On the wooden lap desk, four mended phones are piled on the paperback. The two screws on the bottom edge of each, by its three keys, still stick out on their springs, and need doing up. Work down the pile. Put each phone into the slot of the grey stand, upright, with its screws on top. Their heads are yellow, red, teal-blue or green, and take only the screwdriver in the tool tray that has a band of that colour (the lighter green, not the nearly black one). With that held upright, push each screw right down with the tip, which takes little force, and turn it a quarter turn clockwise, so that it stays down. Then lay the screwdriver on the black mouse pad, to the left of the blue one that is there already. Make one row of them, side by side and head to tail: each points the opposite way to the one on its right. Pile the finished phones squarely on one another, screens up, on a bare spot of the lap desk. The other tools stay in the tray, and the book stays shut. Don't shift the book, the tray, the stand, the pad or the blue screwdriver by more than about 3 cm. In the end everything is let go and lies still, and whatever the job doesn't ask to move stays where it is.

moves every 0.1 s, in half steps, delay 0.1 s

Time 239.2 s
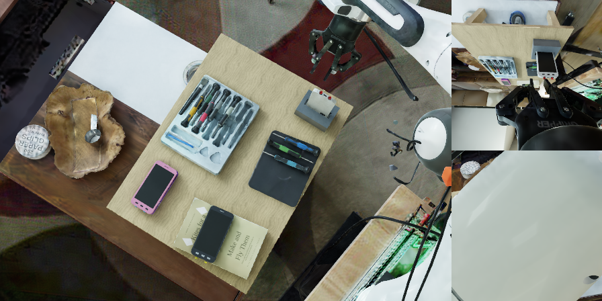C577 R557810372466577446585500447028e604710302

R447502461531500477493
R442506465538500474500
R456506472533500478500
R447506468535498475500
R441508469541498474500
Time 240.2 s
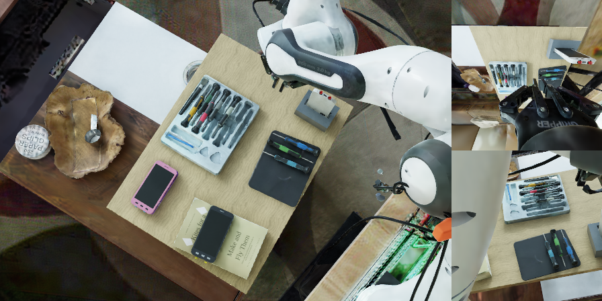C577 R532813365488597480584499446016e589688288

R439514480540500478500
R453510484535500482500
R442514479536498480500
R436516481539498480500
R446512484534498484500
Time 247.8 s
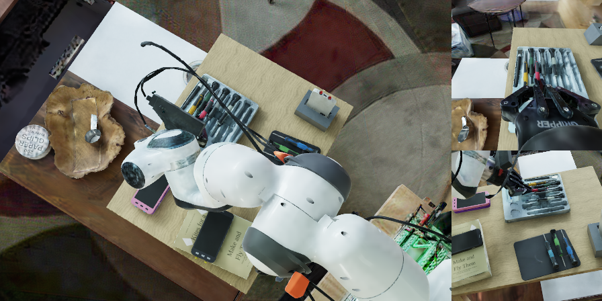C577 R482850356538571559584500446011e530720275

R499496497500500500490
R499490497500500500490
R499478497
R499466497
R499454497
R500440496
R502444494
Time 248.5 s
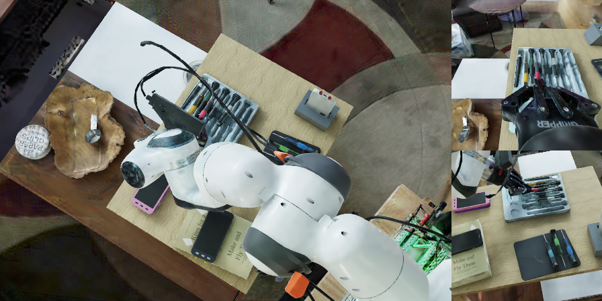C577 R482850356538571559584500446011e530719275

R505450492
R510460488
R512466484
R514468485
R514470485
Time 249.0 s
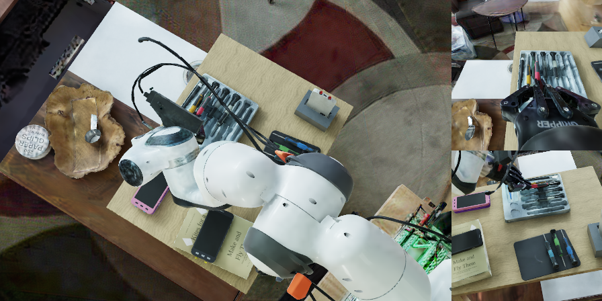C577 R481846357537571560584502446011e531717274

R511476486
R510484488
R506494490
R504502493
R502504497
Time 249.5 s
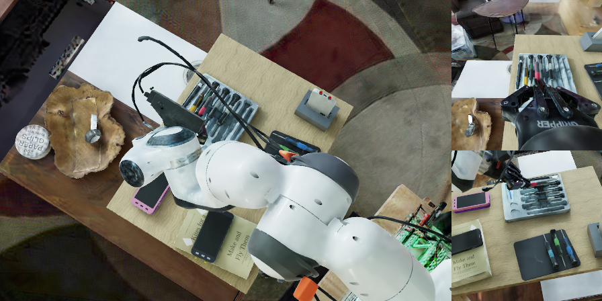C577 R482842356537571560585500447011e532713273

R500504500
R498504503
R497504505
R495504504
R495504504
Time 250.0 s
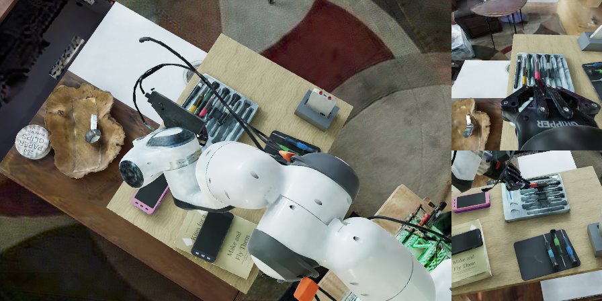C577 R483842355538571559584500446011e532713273

R495504504
R494504506
R495504504
R495504504
R498506503
R499504502
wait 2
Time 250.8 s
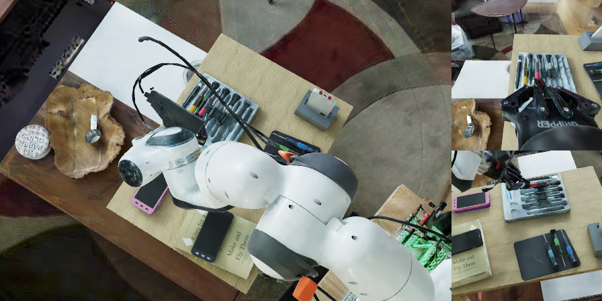C577 R482843356538571559584500446011e532714273

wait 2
R513480501495500504490
R525462502488500507490
R552434505476500515490
R576410504466500523490
R595394499459498531490
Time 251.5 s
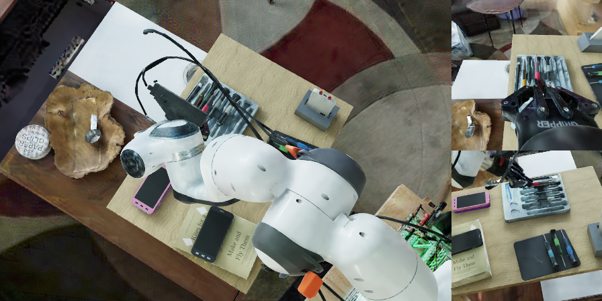C577 R485840358537575554583498445011e536710276

R607388492455498533490
R611390483454498535490
R608396476454498535490
R604402474457496534490
R601408476458496535490
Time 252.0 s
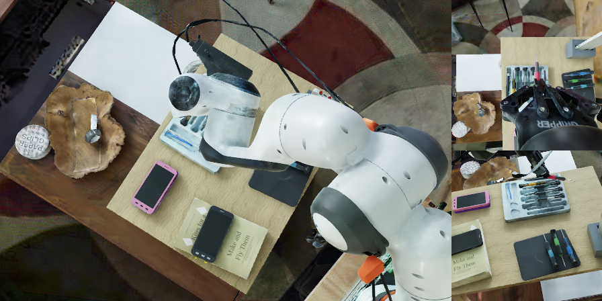C577 R503821362522594527582497443011e559690280

R598412480461498535490
R598414484462498533490
R601418484462498530490
R602420485460498529490
R600422485459498526490
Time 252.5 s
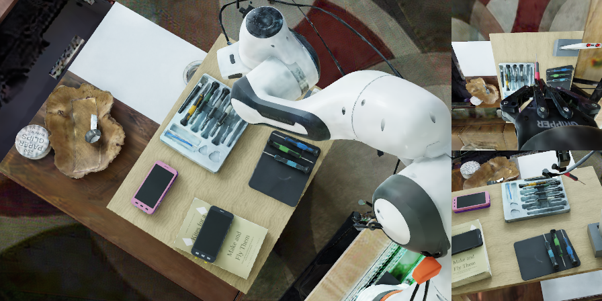C577 R521805363500600499583499443011e579680279

R597424493459500526490
R594426498458500528490
R590430503460500529490
R587440508460502529490
R582450512461502527490
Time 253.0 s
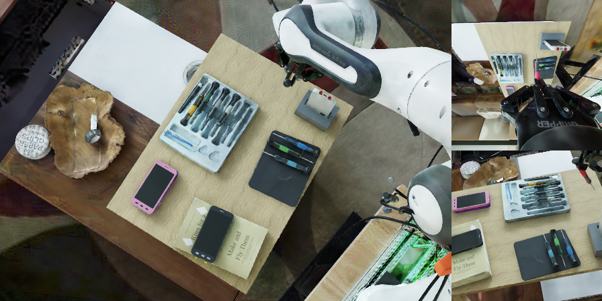C577 R540790362482594471583499444011e590678278

R558470513470502521490
R557480515468502520490
R556486512468502520490
R552490515472502518490
R553502517473502516490
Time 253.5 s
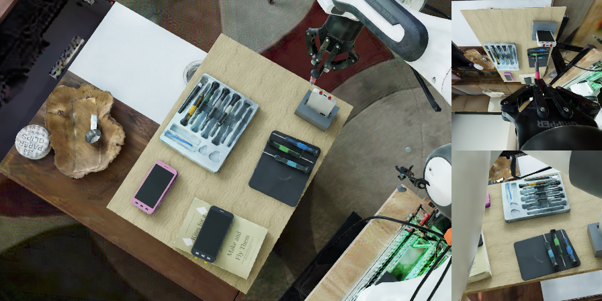C577 R552782362468582453583500444011e599684285

R549512517477502514490
R541518514479502510490
R533518512484504506490
R522522510489504502490
R516522508493502500490
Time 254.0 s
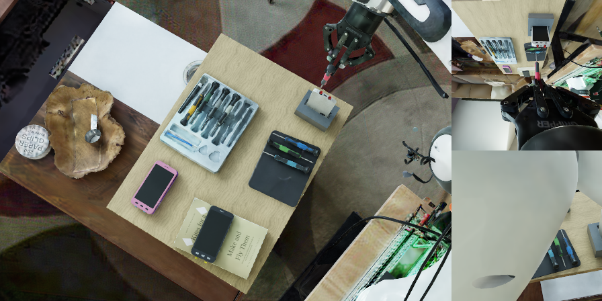C577 R560783364460572443583501444011e604693292

R511522505494502498490
R512524503
R511520502
R511520502
R512520500
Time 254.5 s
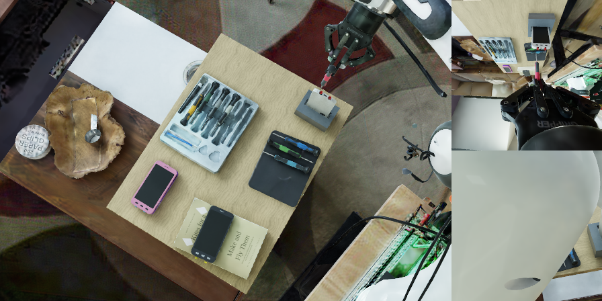C577 R561786364459570441583502444011e605697295

R512516500
R512514500499502494490
R511512502499502494490
R511512502499502494490
R511512502499502494490
R511512502499502494490
R509512501499502494490
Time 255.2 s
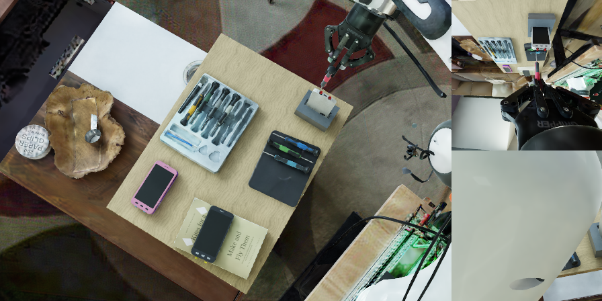C577 R561787364458569441582501443011e605697295

R506508502
R502504501
hold
hold
hold
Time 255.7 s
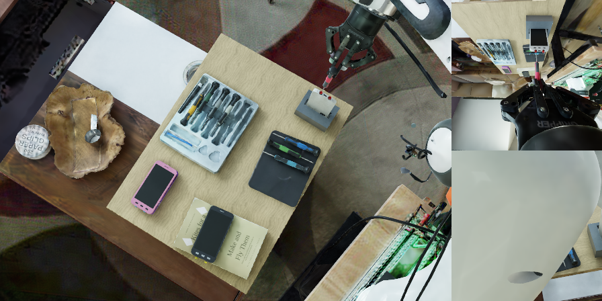C577 R562788364459570441582500443011e605698295

hold
hold
hold
hold
hold
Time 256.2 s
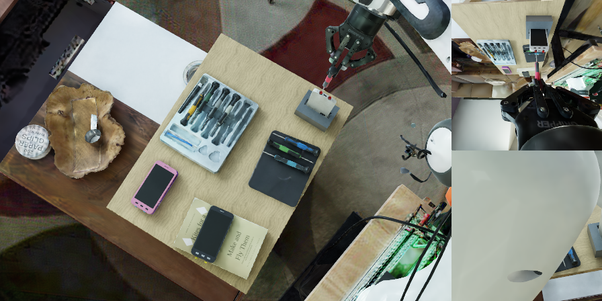C577 R562788365459570441582500443011e605698295

R497500501
hold
hold
R497502501
R497502501
R497502501
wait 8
R499504502
R499504502
R499504502
R499504502
R501504503
R502504501
R502504501
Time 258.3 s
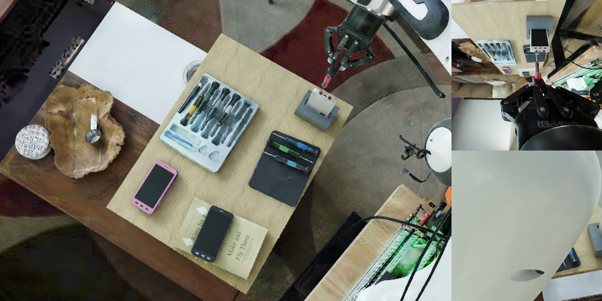C577 R561789365459570441582499443011e605698296

R502504501
R503504499
R503504499
R503504499
R503506499
R503504499
R503504499
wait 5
R501502498
R500504500
R500506500
R500506500
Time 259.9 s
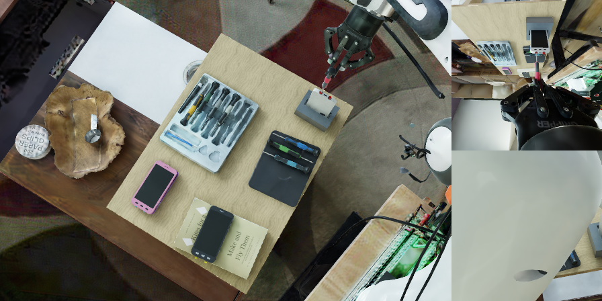C577 R562790365460570441582499443011e605699296

R501510498
R502512497
R502510497500502500490
R502508497500506500490
R502508497500516500490
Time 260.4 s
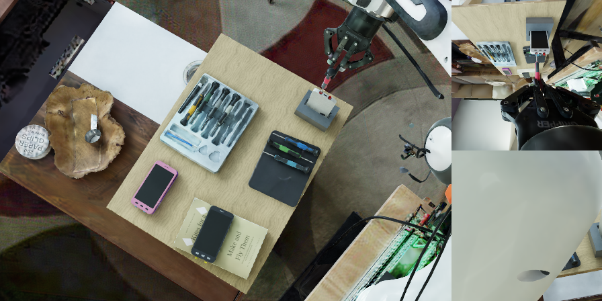C577 R562791365459570441582499443011e605699296

R502508497500524500490
R503508495500532500490
R503508492502538501490
R502508489502540501490
R501508487502540501490
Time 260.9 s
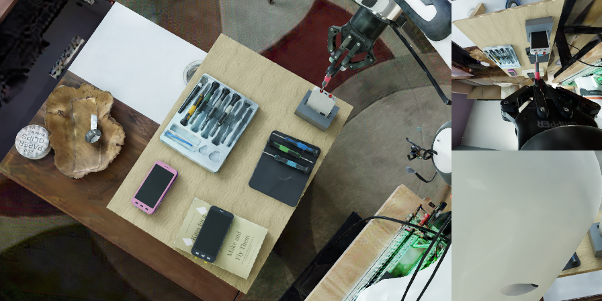C577 R562791366452570447573499432011e607696294

R499508483501540498490
R500508481501540498490
R500508481501540498490
R501508479501540498490
R502508478499540497490
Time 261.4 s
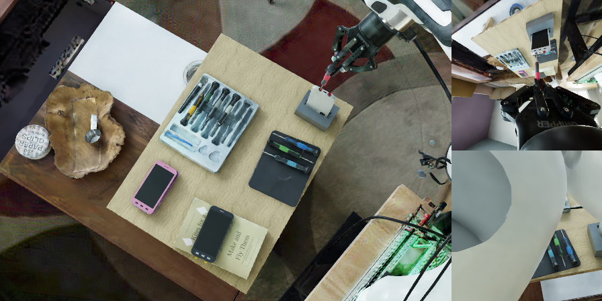C577 R562791367441570460556500417011e609689288

R505508477499540497490
R505508477499540497490
R505508477499540497490
R506508475498540499490
R506508475498540499490
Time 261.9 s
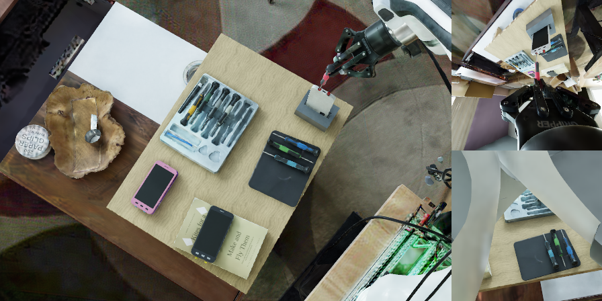C577 R562791367433570474536500407011e609683281

R506508475499540497490
R508508477498540496490
R508508477498540496490
R508508477498540496490
R509506475499540497490
